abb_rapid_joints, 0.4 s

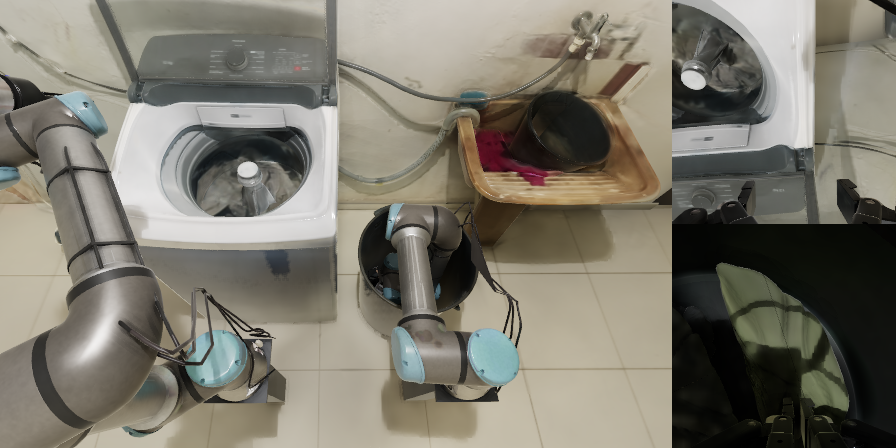R joints 86 14 88 -188 -84 27, 419 -168 74, -7 10 -99, 51 86 5, 9. L joints 121 -97 95 -126 -115 28, 480 610 1142, 70 -7 -71, 11 99 0, 69. Camera -125 49 1681, 49 -1 -87, 0 -100 1
T_ROB_R: MoveAbsJ [86.1,14.3,87.7,-187.5,-84.5,26.9], vmax, fine, tool0;
T_ROB_R: g_MoveTo 9.0;
T_ROB_L: MoveAbsJ [120.8,-96.8,94.6,-126.3,-114.9,28.3], vmax, fine, tool0;
T_ROB_L: g_MoveTo 69.1;

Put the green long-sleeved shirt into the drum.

T_ROB_R: MoveAbsJ [85.6,4.2,99.7,-189.3,-84.8,26.1], vmax, fine, tool0;
T_ROB_R: g_MoveTo 0.0;
T_ROB_L: g_MoveTo 69.6;
